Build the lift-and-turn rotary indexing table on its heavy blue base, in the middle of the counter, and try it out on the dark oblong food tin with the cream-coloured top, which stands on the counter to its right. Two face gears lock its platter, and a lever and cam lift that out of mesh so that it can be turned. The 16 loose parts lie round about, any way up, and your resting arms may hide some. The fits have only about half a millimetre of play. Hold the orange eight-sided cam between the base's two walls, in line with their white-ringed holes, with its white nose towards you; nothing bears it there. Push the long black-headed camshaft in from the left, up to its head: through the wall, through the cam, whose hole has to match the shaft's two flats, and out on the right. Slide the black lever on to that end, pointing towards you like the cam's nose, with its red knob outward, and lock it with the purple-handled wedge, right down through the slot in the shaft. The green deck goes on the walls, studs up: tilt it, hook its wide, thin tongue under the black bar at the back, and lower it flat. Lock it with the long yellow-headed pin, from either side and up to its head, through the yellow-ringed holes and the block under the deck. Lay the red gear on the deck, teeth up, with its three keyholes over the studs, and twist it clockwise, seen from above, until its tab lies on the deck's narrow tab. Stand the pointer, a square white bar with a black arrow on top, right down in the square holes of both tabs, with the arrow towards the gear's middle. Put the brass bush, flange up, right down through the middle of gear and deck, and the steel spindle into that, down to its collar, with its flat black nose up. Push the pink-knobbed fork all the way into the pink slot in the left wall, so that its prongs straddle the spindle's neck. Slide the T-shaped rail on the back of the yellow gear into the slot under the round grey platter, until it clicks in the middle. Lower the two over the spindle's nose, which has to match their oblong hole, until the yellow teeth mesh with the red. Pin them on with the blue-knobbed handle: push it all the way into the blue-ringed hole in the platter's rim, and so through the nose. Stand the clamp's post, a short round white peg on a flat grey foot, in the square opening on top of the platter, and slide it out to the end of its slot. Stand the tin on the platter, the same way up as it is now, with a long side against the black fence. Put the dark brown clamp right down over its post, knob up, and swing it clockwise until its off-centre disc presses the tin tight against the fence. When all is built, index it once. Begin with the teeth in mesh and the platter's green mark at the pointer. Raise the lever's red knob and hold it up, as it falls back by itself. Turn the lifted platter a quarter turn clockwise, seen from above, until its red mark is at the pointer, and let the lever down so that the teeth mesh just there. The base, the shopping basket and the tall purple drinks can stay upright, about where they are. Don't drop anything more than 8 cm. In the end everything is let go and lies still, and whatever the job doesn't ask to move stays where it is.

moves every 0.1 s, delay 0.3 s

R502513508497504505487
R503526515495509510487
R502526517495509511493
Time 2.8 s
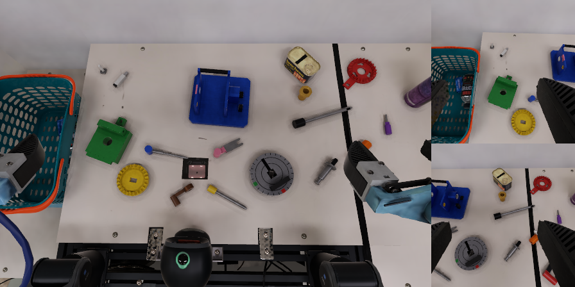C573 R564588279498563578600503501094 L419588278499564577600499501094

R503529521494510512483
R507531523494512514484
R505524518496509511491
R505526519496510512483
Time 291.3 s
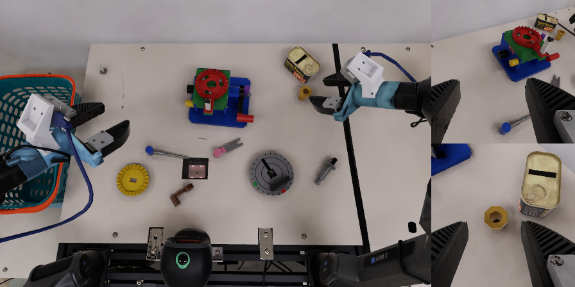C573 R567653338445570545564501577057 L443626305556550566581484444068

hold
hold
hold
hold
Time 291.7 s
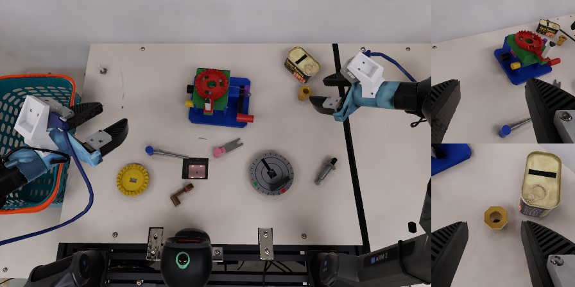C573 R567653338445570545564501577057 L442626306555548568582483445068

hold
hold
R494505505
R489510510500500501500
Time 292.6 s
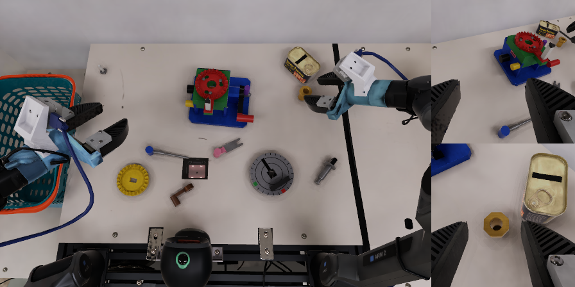C573 R564656340444570545563501578057 L443626305555547568582482446068

R495507506
R495507506
R495506506
R497506503
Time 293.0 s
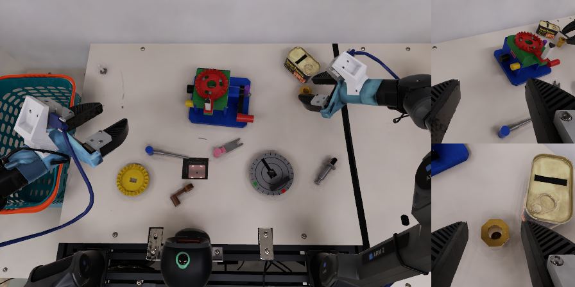C573 R562658342444570545563501578057 L443626305555547568582482446068

R499505500500500500500
R500504499
R500503499
R500503499
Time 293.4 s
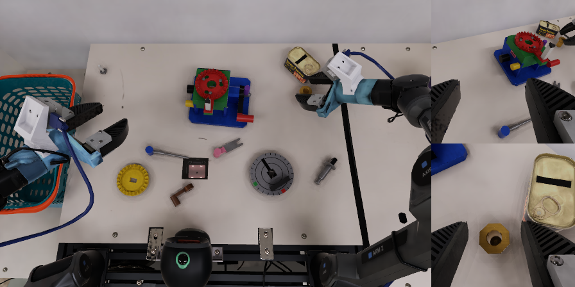C573 R560660343444570545563500578057 L443626305555547568582482446068

R500503499
R500503499
R500503499
R500502499
hold
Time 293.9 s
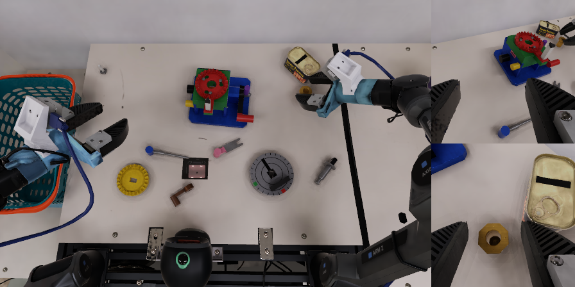C573 R560660343444570545563500578057 L443626305555547568582482446068

R500501499499500500460
R499501499499500500460
R499501499500500500460
R500500500500500500468
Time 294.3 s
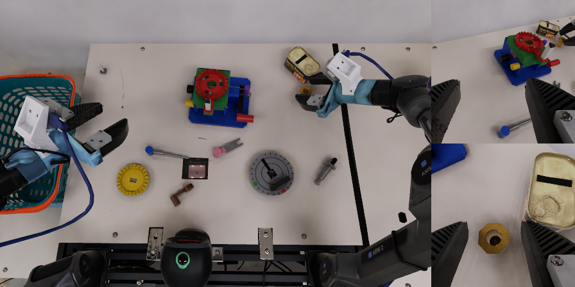C573 R560660343444570545563500578050 L443626305555547568582482446068

R501500499500500500467
R500500499500500500467
hold
hold
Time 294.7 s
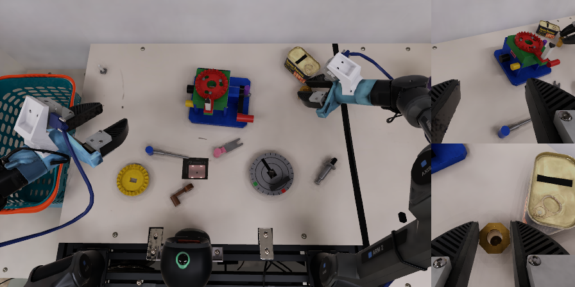C573 R560660343444570545563500578033 L443626305555547568582482446068

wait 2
R495480498
R490459497499499501490
R482443498499498501490
R475433501501496501490
R464433501501495500490
R457436499501494500490
R455449497500494500490
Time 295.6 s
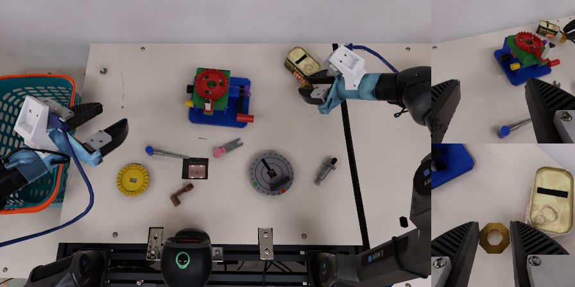C573 R558651342444571543563502578033 L443626305555547568582482446068

R456460496501494500490
R459467497501495500490
R471475498501496500490
R469479499501496500490
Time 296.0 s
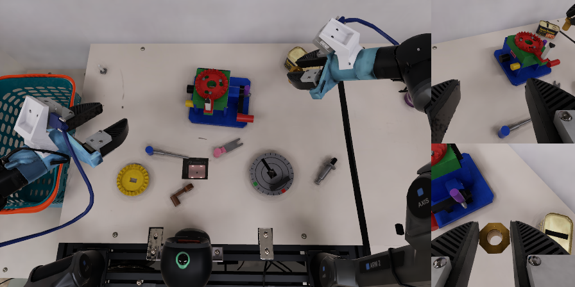C573 R544635342442571540557501582033 L443626305555547568582482446068

R464483498502496500490
R458484499502495500490
R465485500502496501490
R467487502503497501490
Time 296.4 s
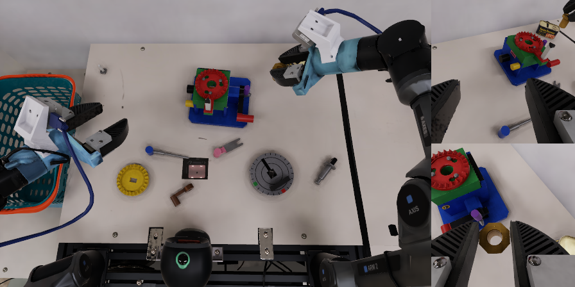C573 R533630341440572536553502585033 L443626305555547568582482446068

R465492503503497500490
R460495504503497500490
R466495505503498500490
R467496504503498501490
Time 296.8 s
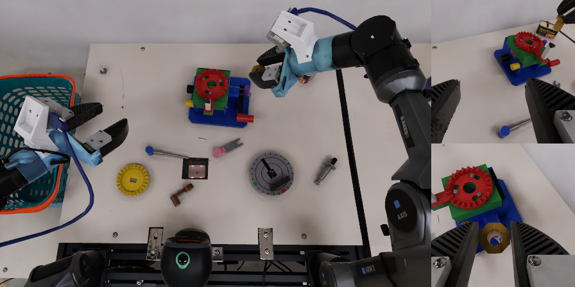C573 R520629338437572531547503588033 L443626305555547568582482446068

R468495505503498501490
R470495506503498501490
R472494506503498500490
R479493506
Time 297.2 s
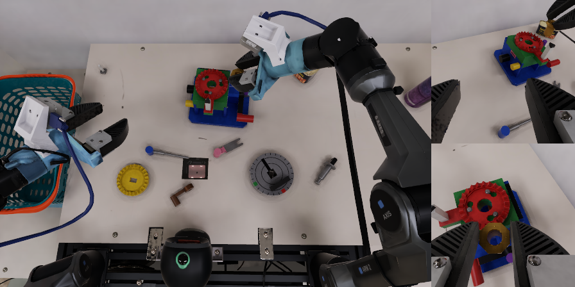C573 R508631337436572527542503590033 L443626305555547568582482446068

R484494506503500501490
R487495507503500501490
R489496507
R489497506
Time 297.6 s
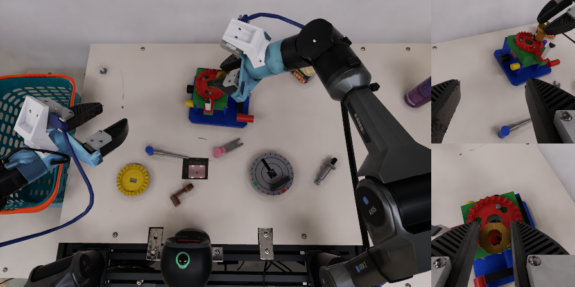C573 R500632337436572525539503592033 L443626305555547568582482446068

R489497505
R490495506503500501490
R490495506
R492495505
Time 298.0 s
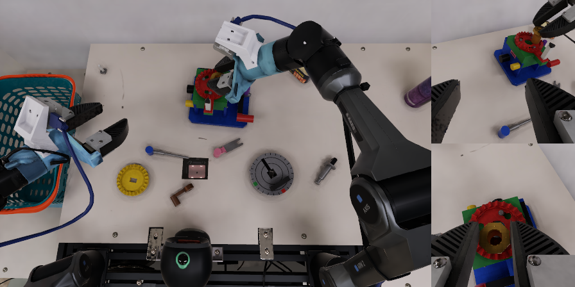C573 R496634337435572524538503592033 L443626305555547568582482446068

R494495505
R496495505
R497495505
R497494505
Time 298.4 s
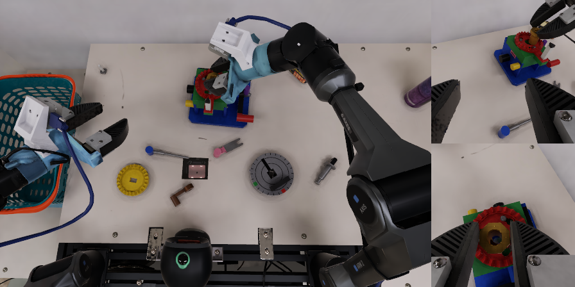C573 R494634337435572525538502593033 L443626305555547568582482446068

R498495505
R499495504
R500495503
R500496502
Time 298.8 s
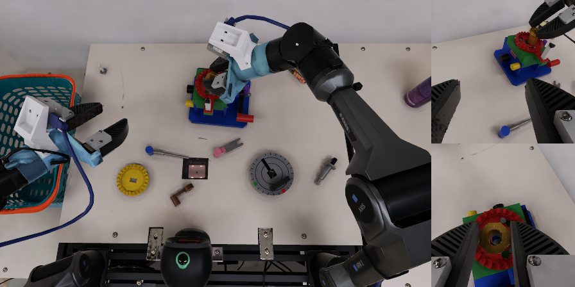C573 R494634337435572525538502593033 L443626305555547568582482446068

R500497501
R500498500
hold
hold
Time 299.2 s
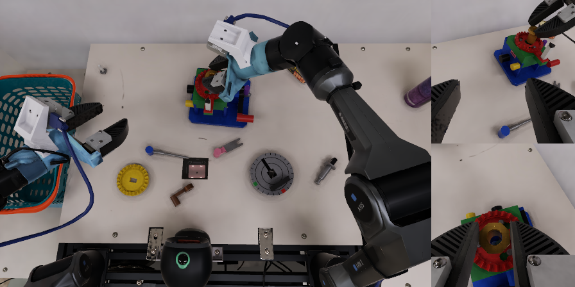C573 R494633338435572526538501592033 L443626305555547568582482446068

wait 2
R500503499
R500506498499500499490
R500508497
R500510496498500498490
R500506499499499498490
R500501501500500499490
hold
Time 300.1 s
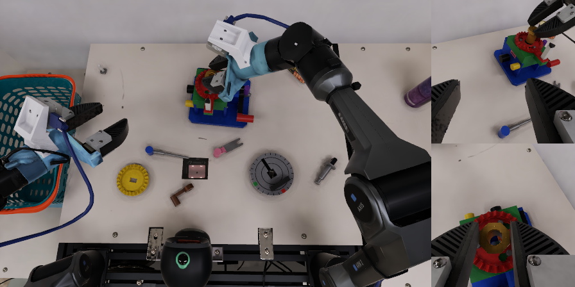C573 R493634338435571526539501592033 L443626305555547568582482446068

R500502500
R500502500
R500502500
R500502500
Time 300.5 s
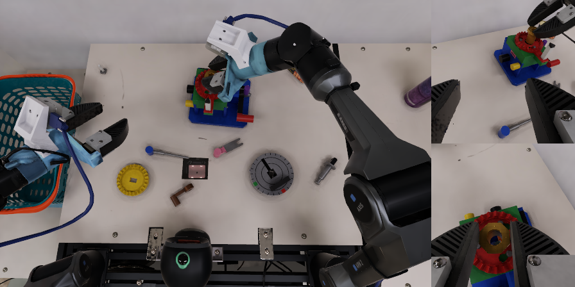C573 R493634338436572527539501592033 L443626305555547568582482446068

R501502500
R501503500
R500502500
hold
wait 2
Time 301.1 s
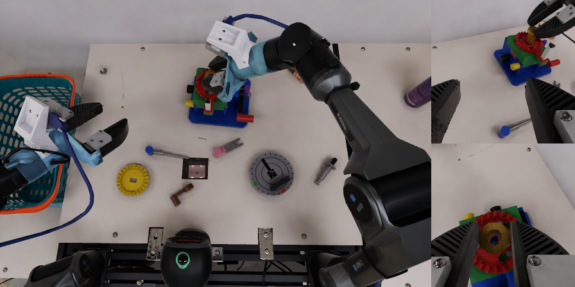C573 R493634338436572527539500592033 L443626305555547568582482446068

hold
hold
R500501499500499499490
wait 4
R499503499500499501490
R498504499
R499505499
R499506499
R500502499
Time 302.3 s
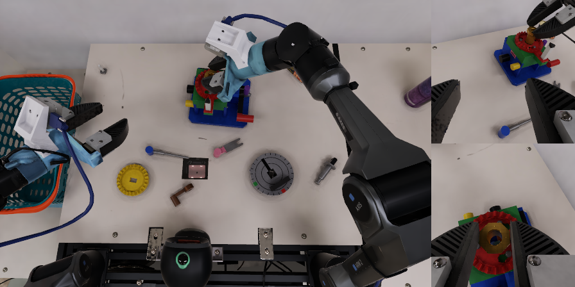C573 R493634338436572526538500592033 L443626305555547568582482446069

R500498498501501501490
R500496496
R500495496
R502496498
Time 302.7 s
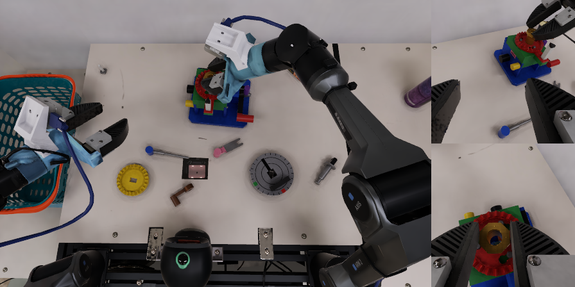C573 R493635338436572526537500593033 L443626305555547568582482446069

R504498500
R506500502499500501490
R505499501
R506501502
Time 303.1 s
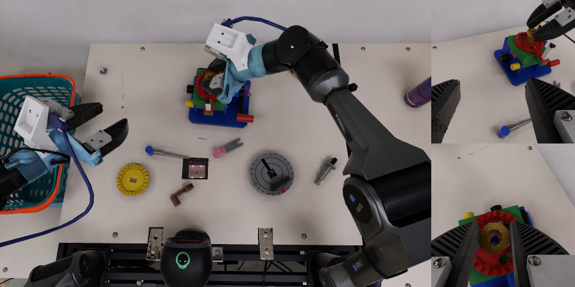C573 R493635338436572527538500592033 L443626305555547568582482446069

R507502504499501499490
R507502504
R504502503
R501501503500500499490
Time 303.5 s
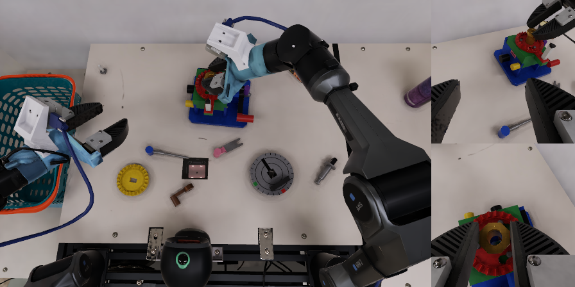C573 R493635338435572526538501592033 L443626305555547568582482446069

R498501502
R498501502
R498498501502500500490
R499495500503501500490
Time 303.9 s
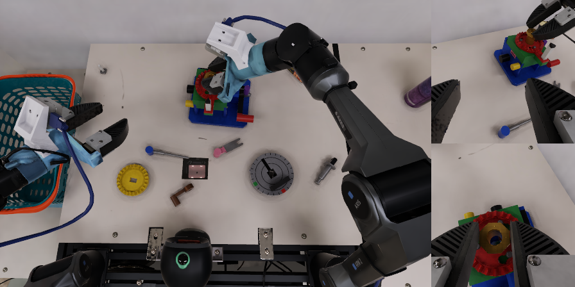C573 R493636338436572525538502593033 L443626305555547568582482446069

R498494498503501501490
R497493496503500502490
R500494498
R502497501501500502490
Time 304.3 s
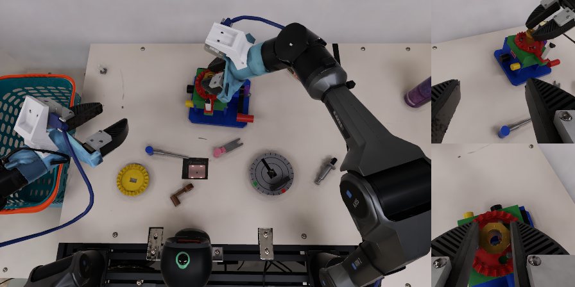C573 R493636338436573525538501593033 L443626305555547568582482446069

R504499503
R503499503
R503502502
R502506501499500500490
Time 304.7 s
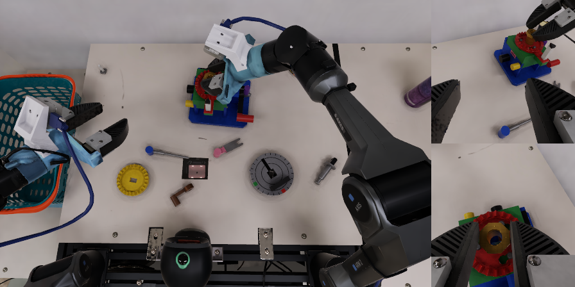C573 R493635338436572526538500593033 L443626305555547568582482446069

R503508502
R503508502500501500490
R501508501
R499508500
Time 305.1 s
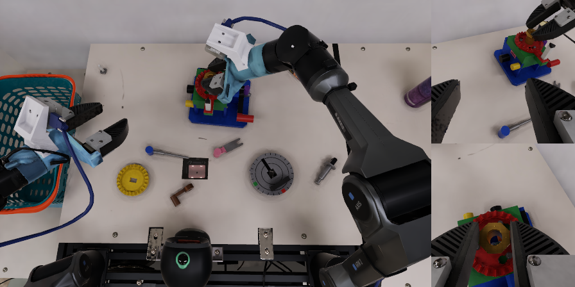C573 R493636338435572526538501593033 L443626305555547568582482446069

R499507499
R499507499
R499508500
R500505499500499500490
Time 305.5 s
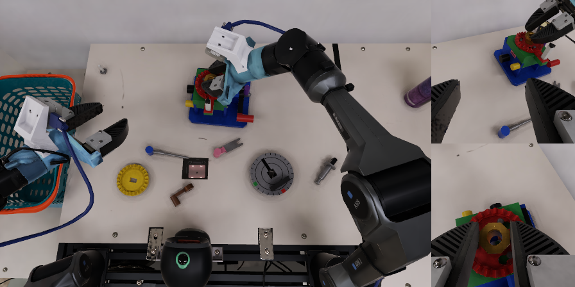C573 R493638338436572526538501592033 L443626305555547568582482446069

R501502499
hold
hold
hold
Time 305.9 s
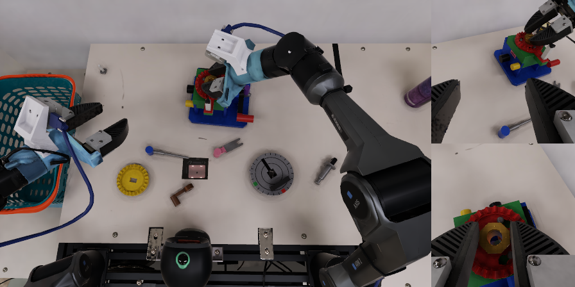C573 R493640338436572526539500592033 L443626305555547568582482446069

hold
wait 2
R499500499499500500514
hold
hold
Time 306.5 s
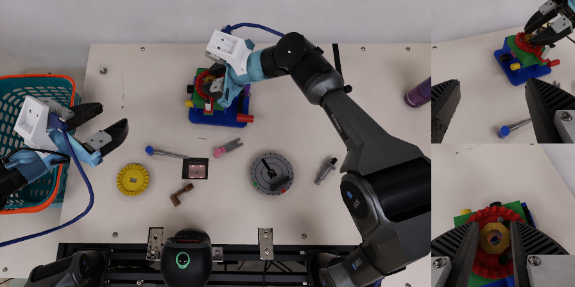C573 R493640338436572526538500593033 L443626305555547568582482446069

R500500500500500500492
R500501500500500500491
R500500500500500500495
hold
